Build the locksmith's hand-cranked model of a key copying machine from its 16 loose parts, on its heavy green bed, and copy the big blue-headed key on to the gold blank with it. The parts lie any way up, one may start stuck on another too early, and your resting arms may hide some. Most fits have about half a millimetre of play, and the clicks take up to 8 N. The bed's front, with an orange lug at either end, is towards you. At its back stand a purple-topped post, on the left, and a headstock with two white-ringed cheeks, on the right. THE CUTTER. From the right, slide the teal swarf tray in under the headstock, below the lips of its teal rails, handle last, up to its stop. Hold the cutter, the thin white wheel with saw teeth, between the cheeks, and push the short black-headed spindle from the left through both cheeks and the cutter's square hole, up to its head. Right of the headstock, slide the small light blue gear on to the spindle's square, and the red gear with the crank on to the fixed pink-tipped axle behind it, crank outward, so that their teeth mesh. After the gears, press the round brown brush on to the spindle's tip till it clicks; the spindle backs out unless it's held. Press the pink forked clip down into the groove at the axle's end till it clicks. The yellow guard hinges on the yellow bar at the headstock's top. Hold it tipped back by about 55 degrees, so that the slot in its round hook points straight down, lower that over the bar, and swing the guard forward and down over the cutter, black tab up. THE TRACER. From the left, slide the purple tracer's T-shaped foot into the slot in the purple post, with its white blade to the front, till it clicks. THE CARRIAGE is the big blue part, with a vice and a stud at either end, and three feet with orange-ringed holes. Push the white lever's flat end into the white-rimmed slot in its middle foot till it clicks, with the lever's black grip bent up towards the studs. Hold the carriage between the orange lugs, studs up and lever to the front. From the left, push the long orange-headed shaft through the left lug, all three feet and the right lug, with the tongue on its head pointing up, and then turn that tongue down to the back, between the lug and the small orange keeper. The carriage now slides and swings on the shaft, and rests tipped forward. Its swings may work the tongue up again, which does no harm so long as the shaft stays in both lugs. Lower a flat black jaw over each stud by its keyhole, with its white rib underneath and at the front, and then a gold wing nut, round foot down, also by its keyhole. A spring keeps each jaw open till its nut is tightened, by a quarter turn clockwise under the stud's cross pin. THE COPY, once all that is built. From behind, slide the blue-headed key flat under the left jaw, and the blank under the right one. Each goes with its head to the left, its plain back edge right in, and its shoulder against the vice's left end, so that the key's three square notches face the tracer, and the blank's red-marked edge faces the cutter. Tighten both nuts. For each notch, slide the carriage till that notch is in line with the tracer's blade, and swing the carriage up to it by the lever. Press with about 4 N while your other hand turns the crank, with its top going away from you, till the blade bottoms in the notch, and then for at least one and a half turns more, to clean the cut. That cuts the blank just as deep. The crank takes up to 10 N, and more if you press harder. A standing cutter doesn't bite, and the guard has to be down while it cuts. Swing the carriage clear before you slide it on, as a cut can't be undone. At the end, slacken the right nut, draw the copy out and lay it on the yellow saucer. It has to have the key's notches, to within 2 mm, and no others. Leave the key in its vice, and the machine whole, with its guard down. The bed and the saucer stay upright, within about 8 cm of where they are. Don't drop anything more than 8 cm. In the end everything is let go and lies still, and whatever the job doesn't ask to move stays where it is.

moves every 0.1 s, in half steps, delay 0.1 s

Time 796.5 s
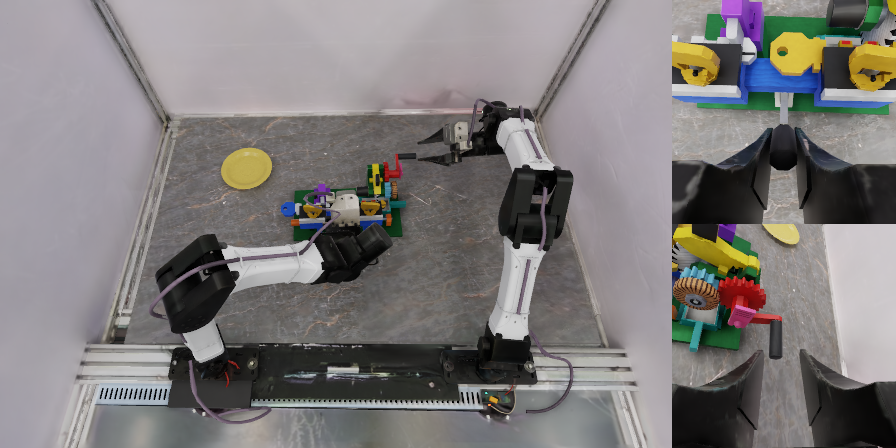C561 R541702414403521509497452587036 L495716365495553584600499507019

L496518490494514508490
L495524485492514508490
L494530478492514509490
L494534473495510507490
L493540471495508507490
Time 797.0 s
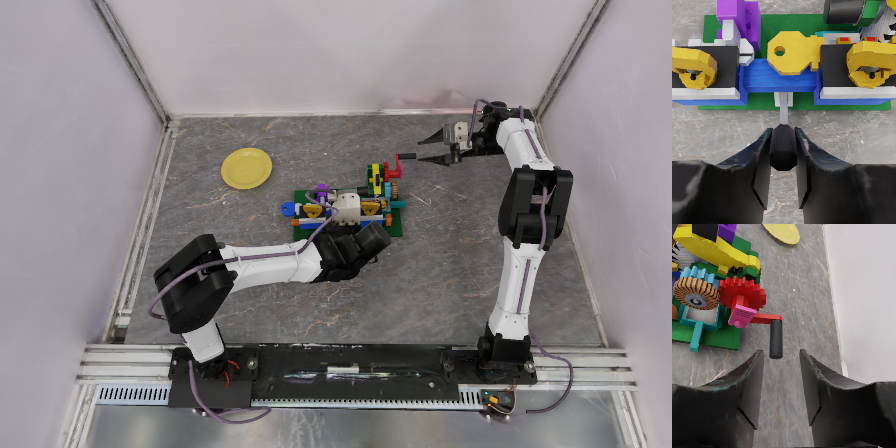C561 R541702414403521509497452588036 L495716365496555583600501504019

L493546466496508505490
L491554466496506505490
L491562464497506503490
L493570460496504505490
